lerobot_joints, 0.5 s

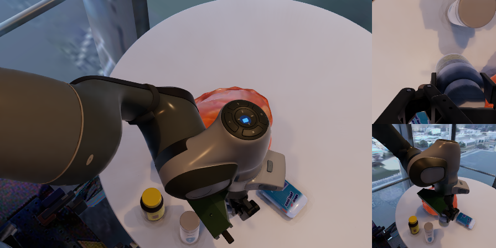R joints -56 4 29 -139 -6 142 -15, 434 -226 122, 0 0 -100, 13 99 0, 59. Camera 160 -379 995, 34 34 -87, 71 -71 0
{"j1.pos": -56.5, "j2.pos": 3.6, "j3.pos": 28.7, "j4.pos": -138.9, "j5.pos": -5.5, "j6.pos": 142.1, "j7.pos": -14.8, "grip.pos": 67}

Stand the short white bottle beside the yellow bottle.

{"j1.pos": -57.1, "j2.pos": 1.5, "j3.pos": 29.6, "j4.pos": -139.9, "j5.pos": -4.1, "j6.pos": 141.1, "j7.pos": -15.7, "grip.pos": 21}
